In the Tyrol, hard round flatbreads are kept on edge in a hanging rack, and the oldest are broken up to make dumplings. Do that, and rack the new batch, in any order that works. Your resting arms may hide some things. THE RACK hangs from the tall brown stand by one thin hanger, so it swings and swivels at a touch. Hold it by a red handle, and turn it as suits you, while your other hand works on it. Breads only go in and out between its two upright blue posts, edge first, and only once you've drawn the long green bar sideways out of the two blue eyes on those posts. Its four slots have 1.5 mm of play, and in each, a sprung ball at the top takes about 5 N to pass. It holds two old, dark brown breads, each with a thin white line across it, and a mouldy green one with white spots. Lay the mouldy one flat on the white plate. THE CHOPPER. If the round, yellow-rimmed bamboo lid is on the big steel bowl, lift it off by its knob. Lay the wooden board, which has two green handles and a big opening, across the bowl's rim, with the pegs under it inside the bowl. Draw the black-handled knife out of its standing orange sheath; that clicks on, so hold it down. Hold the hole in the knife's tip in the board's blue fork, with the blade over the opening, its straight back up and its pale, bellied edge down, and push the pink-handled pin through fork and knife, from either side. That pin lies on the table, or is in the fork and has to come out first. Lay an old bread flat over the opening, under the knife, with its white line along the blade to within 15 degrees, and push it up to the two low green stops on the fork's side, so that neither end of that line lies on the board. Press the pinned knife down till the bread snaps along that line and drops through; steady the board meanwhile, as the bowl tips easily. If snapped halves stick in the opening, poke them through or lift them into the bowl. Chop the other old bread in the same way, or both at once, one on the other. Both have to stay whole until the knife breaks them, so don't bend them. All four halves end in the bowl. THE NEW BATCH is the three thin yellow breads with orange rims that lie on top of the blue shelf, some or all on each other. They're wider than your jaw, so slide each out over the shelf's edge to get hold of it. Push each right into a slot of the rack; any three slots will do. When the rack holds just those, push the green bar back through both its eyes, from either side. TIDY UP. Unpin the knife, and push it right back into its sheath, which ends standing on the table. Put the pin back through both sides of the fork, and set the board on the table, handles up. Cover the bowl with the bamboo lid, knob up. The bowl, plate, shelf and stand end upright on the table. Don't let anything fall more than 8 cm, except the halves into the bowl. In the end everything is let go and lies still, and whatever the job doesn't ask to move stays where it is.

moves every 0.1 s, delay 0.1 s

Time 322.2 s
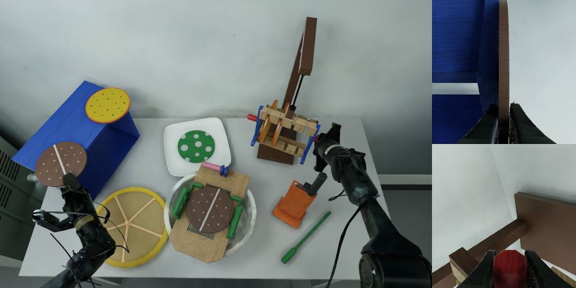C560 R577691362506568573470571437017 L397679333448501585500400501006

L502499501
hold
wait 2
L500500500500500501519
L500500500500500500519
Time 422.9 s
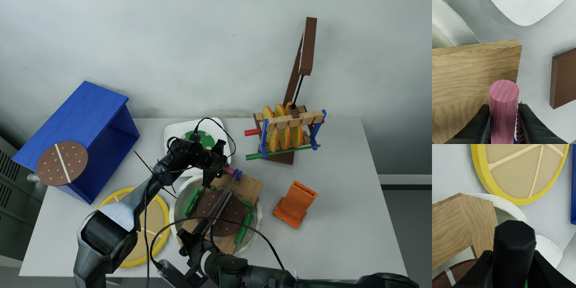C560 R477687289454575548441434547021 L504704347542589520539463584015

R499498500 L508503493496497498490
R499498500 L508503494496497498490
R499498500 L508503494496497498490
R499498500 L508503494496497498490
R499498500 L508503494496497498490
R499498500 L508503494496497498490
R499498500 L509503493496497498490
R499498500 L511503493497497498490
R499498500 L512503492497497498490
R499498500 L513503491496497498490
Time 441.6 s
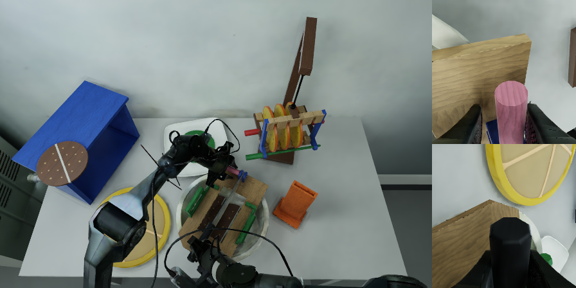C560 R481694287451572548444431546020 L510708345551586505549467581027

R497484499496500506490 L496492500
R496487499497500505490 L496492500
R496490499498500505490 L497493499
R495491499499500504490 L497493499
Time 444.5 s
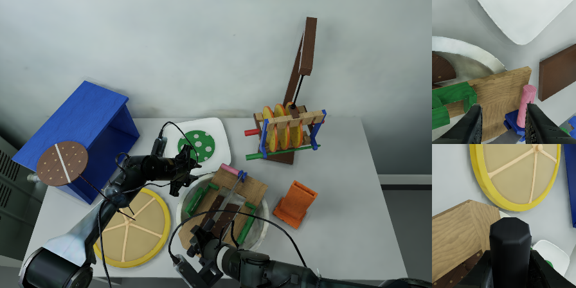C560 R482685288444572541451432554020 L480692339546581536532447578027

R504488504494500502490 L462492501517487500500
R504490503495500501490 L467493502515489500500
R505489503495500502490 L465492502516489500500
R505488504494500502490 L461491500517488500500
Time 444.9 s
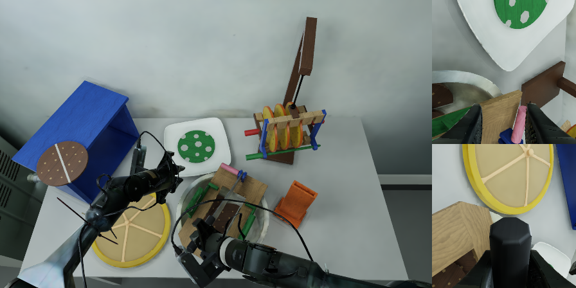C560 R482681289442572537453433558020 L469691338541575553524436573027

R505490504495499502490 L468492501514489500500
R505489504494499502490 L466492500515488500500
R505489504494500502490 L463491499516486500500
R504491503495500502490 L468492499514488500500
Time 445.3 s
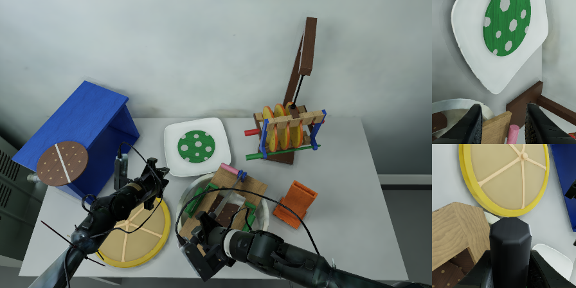C560 R483677291439572532455435562020 L458690336533566567516426565027

R505490504494500502490 L466491499515487500500
R506488505493499502490 L462491497516486501500
R505490503494499502490 L468492498514488501500
R505490503494499502490 L466491498515487501500
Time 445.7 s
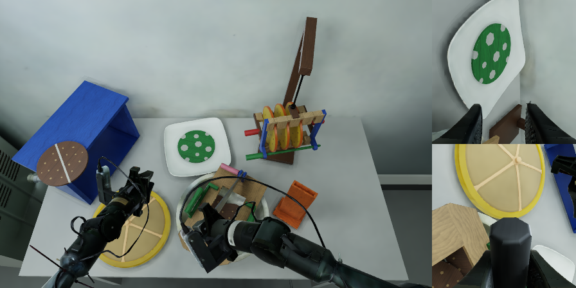C560 R484672293436572528458437565020 L447689333523556580510417555027

R505489504494500502490 L462490496516486501500
R505491503495500502490 L468490497513488500500
R505491504494500502490 L466489496515487501500
R506490505493499503490 L463488494517485502500
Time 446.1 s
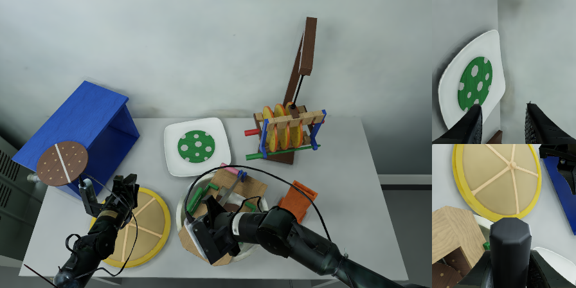C560 R486668295434571524460440569020 L436687331511543590503410543027

R505492504494499502490 L469490496514488502500
R504492505494499502490 L466489494514486502500
R505491506493499502490 L462488492515485502500
R504494505494499502490 L470489494513488502500
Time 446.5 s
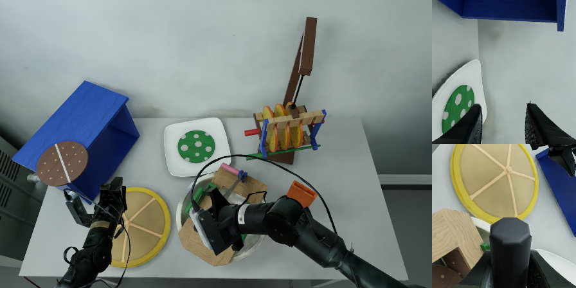C560 R487665297431570520462442572020 L427686329499532595501405532027

R504493505494499502490 L467488493513486502500
R504492507493499502490 L464486491515484503500
R503494505494499502490 L469488493512487502500
R503494505495498502490 L469488493512486502500
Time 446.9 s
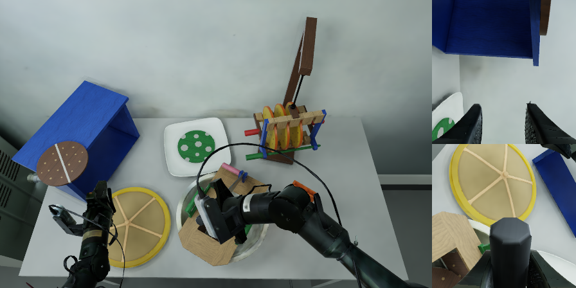C560 R489661299429569516465445576020 L417684326484520597499402520027

R503495505495498502490 L471489494511487502500
R503495505494498502490 L472489493511487502500
R502496503496499501490 L477491495509490501500
R502497503496499501490 L480495498506491501500
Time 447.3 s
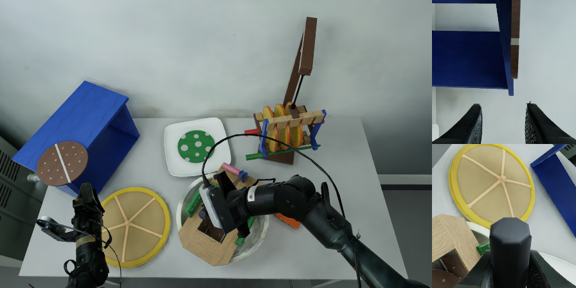C560 R490659301427568513466448578020 L410680324473508596499400508027

R502498503496499501490 L482496500505492501500
R502498503496499501490 L485496501504493501500
R501498502496499501490 L486497500504494501500
R501499502497499501490 L487497500504495501500
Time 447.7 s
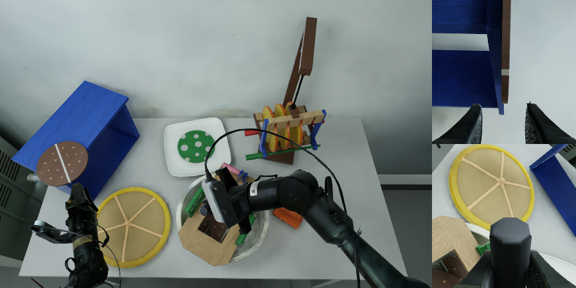C560 R491657302427567512466449579020 L405679324467504594499400504027

R501499502497499501490 L487497501504495501500
R501499502497499501490 L489497501504495501500
R501499502497499501490 L491498501503496501500
L493498501502497501500
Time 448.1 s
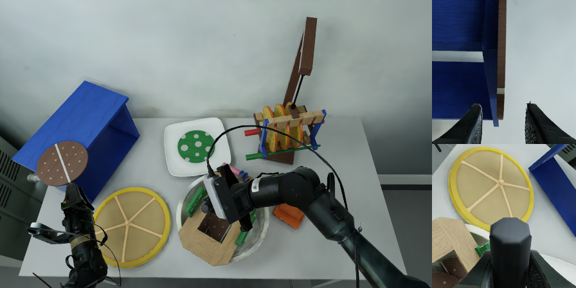C560 R491656303426566511467450580020 L402678324463501593499400501027

L495499500
L497500501
R499502499 L497500501
R499502499 L497500501
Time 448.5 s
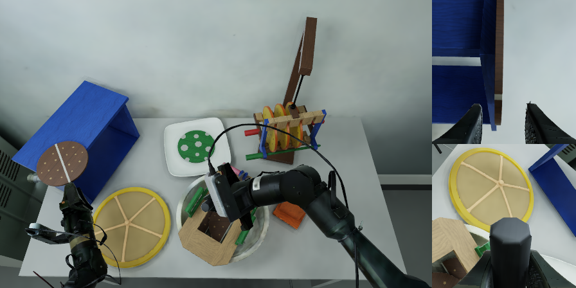C560 R492656303426566510467451580020 L402678324462501592499400501027

L498499501
hold
hold
hold
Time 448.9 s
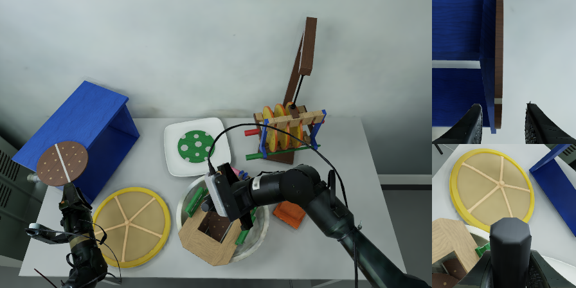C560 R491656303425566509467451580020 L401678324461500592500400500027

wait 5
L496500507
L494500513
L494499516
L495497515
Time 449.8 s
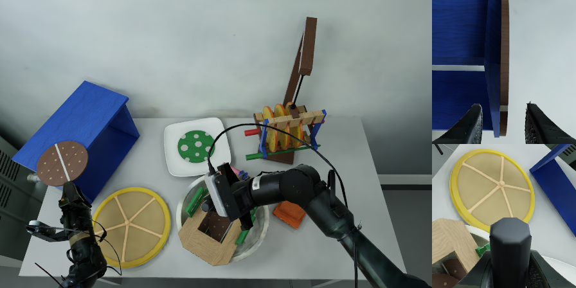C560 R491656303425566509466451580020 L400680328460502592500400502027

L496498513
L496496511
L497497509
L497497508
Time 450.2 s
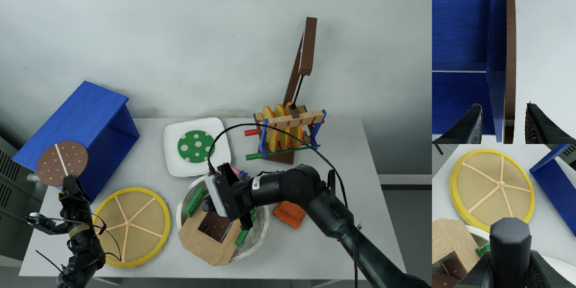C560 R491656303425566509466451580020 L398680331461502592500400502027

L496497508
L496497508
L498497506
L499497503
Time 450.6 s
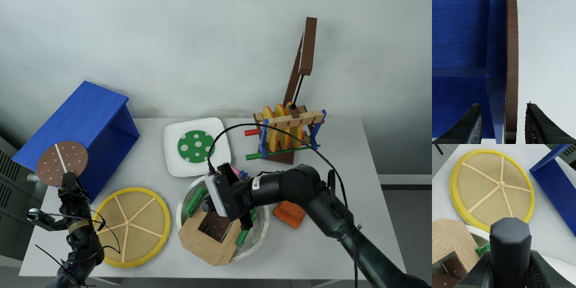C560 R491656303425566509466451580020 L397680333461502592500400502027

L500497501
L500497501
L500497501
L500497501
L500497501
L500498501
hold
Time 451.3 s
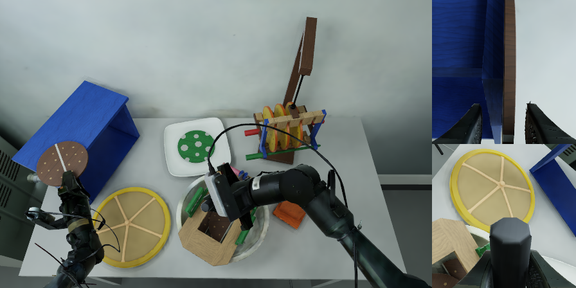C560 R491656303425566509466451580020 L397680334461501592500400501027

hold
hold
L500500500500500501473
L500500500500500500473
L499500500500500500488
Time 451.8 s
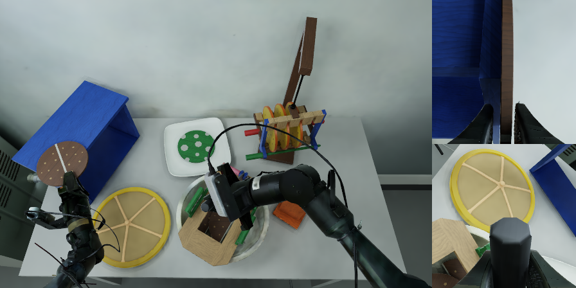C560 R491656303425566509466451580020 L397679334461500592500400500006

L500503499498500500495
L500502499499500500495
L500501500499500500495
L503492496
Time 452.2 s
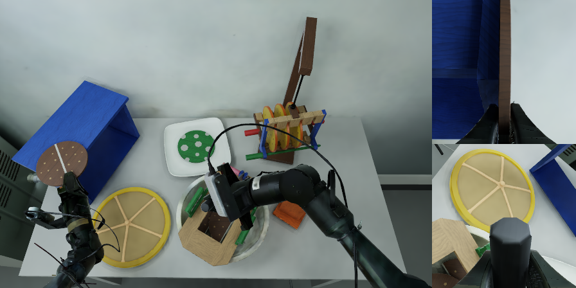C560 R491656303425566509466451580020 L397679334461501592500400501006

L507482493499501500495
L520481490499505501495
L533483489499509502495
L537487489499511502495
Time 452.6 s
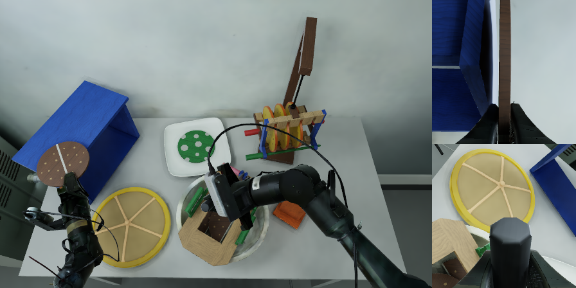C560 R491656303425566509466451580020 L403675332465502594501400503006

L539495488498512503495
L541501487498513503495
L540503487498513503495
L540505487497514503495
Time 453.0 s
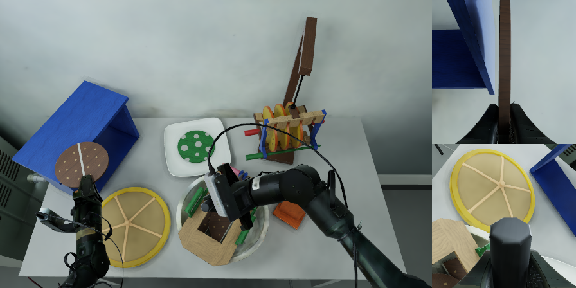C560 R491656303425566509466451580020 L416674328480504598505400505006

L541506487497515502495
L537506489497514502495
L537507488497514502495
L538508487496515502495
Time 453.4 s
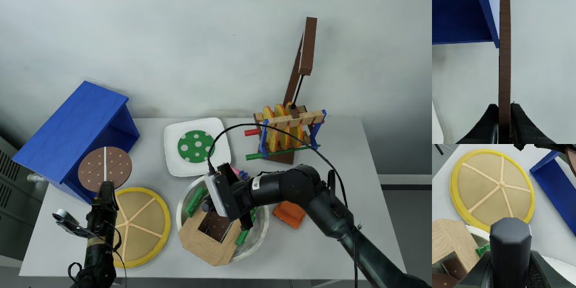C560 R491656303425566509466451580020 L429676324497507600508401507006

L534507488497513502495
L534507488497513502495
L536508486496514502495
L532506487497513502495
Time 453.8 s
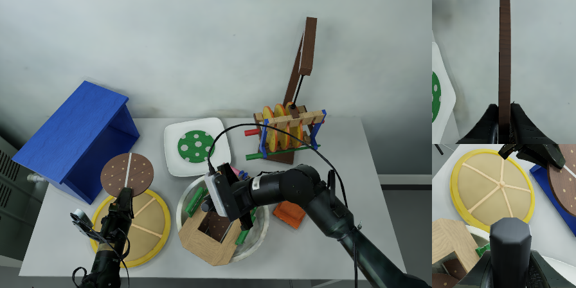C560 R491656303425566509466451580020 L442679319514512598512401511006

L532505486497513502495
L535506486497513502495
L535505486497513502495
L535504485497512501495
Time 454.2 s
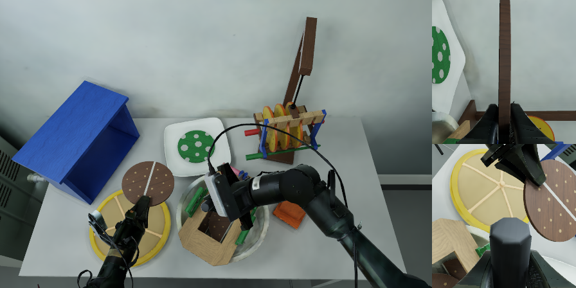C560 R491656303425566509466451580020 L455682313531518593517402513006

L537504485496512501495
L538505485496512502495
L539506484495511502495
L540506484495510501495
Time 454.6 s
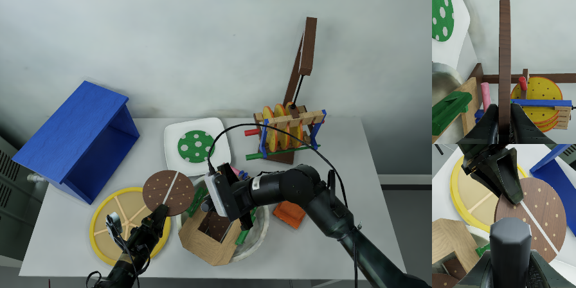C560 R491656303425566509466451580020 L466684308543523587521403516006

L540506484495510501495
L539507484495508500495
L538507485494506498495
L534507487494505498495
